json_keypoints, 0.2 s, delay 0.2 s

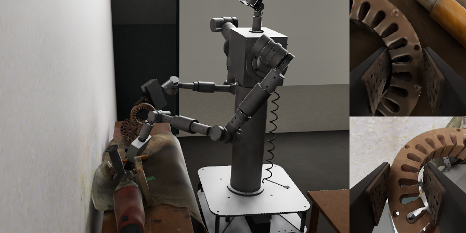R 493 -90 260, 66 71 -25, -35 -1 -94, 31. L 551 62 17, 39 -19 -90, -42 -91 1, 30. Camera 508 1774 888, -10 -93 -34, -99 10 0
{"right": {"points": [413.7, -174.8, 290.8, 501.5, -89.4, 284.3, 483.9, -90.0, 236.7]}, "left": {"points": [504.2, 84.7, 125.1, 539.9, 39.3, 17.0, 561.2, 85.0, 16.6]}}

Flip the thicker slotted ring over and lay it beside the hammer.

{"right": {"points": [414.2, -175.5, 291.9, 496.9, -90.2, 272.1, 490.1, -90.3, 253.3]}, "left": {"points": [505.3, 84.1, 136.7, 547.2, 52.7, 28.2, 555.7, 70.8, 28.1]}}
